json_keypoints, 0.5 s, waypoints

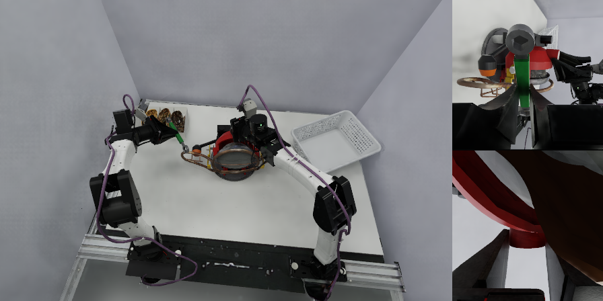R 464 41 225, 77 52 -37, -57 82 0, 42. L 416 290 223, 67 -66 -35, 10 -38 92, 15. Camera -130 46 985, 53 3 -84, 9 -100 2
{"right": {"points": [372.5, -22.2, 270.0, 481.9, 15.2, 225.4, 446.9, 66.3, 225.2]}, "left": {"points": [335.6, 368.9, 265.1, 417.3, 283.2, 239.2, 413.8, 296.6, 207.2]}}

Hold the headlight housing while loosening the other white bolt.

{"right": {"points": [356.3, 3.1, 270.9, 469.8, 6.6, 225.6, 458.6, 52.5, 225.8]}, "left": {"points": [273.5, 381.2, 291.4, 339.4, 317.2, 213.5, 331.8, 329.4, 199.6]}}
